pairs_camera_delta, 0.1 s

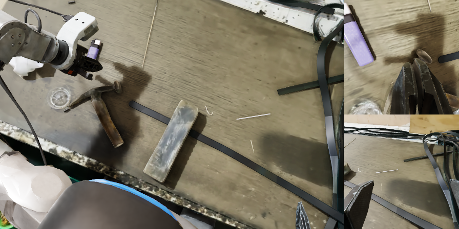R 268 162 502, -1 -90 44, 100 1 6, 82. L -167 -104 643, 44 11 89, 78 45 -44, 0. Camera 675, 0 -21 -98

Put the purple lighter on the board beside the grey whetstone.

L: position x=-2 y=-2 z=+1 rotation rx=-0.4 ry=-1.6 rz=-0.5 grip=+14
